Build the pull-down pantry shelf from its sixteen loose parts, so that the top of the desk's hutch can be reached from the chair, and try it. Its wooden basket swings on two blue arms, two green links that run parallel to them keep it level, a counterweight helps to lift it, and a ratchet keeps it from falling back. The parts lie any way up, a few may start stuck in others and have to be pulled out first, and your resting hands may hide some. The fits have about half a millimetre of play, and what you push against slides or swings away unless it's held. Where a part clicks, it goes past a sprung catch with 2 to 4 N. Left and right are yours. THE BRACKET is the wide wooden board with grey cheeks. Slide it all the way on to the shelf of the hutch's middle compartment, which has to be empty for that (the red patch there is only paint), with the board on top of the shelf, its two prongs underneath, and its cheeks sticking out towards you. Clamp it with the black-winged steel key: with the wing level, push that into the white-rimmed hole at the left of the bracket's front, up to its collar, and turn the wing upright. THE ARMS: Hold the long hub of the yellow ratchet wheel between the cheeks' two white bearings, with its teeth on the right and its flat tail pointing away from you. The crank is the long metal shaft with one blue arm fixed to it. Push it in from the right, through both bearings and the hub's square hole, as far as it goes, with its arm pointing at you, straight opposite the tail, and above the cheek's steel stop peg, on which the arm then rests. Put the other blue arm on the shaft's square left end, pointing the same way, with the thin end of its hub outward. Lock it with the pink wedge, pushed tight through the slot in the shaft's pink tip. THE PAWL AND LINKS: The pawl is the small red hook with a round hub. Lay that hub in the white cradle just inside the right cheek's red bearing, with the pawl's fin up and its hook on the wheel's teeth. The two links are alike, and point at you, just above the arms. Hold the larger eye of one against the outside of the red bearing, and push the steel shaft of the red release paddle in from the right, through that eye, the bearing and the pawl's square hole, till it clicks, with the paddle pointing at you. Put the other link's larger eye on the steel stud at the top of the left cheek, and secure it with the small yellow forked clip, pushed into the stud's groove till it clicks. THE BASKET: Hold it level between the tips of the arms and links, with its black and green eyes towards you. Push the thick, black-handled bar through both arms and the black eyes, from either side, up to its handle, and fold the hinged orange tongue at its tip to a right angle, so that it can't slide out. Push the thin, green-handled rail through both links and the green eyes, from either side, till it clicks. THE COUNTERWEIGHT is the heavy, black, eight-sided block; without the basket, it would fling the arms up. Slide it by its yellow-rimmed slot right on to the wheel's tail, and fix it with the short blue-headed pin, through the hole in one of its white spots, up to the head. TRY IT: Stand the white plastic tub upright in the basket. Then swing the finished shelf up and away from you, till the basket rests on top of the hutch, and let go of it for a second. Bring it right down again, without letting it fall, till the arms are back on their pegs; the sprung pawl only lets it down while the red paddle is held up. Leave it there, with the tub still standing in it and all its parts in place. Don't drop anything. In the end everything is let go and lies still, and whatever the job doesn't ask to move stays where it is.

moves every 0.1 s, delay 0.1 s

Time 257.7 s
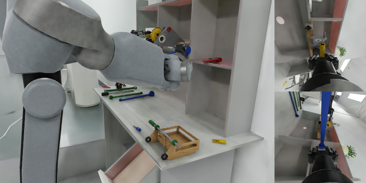C516 R552520465537485592481402492036e468502330 L527505514598480498480402493025e363541536

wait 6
L500501500
L499501500
L498502500
L498502500
L499502501
L501502502
L502504502
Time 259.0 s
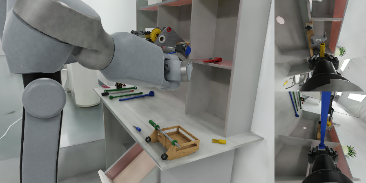C516 R552520465537485592481402492036e468502330 L526506514598481497480402493025e363541536

L503505503
L505507503
L506509504
L500500500500500500490
